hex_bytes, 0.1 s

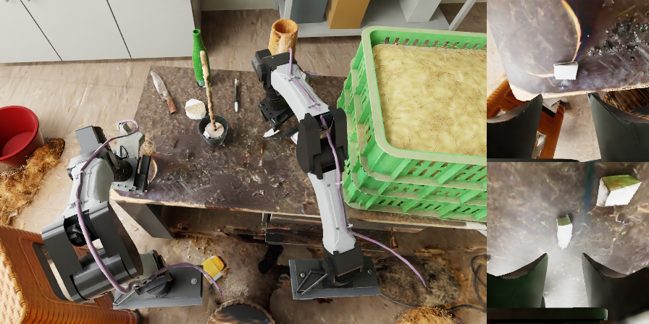R 94 787 570, 24 96 13, 53 -1 -85, 44. L -310 787 357, 10 90 43, 98 -1 -20, 62. Camera 850, 0 88 48, 100 0 0

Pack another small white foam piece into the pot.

7EF8218717DD7F67DA7E5800800800800800800488
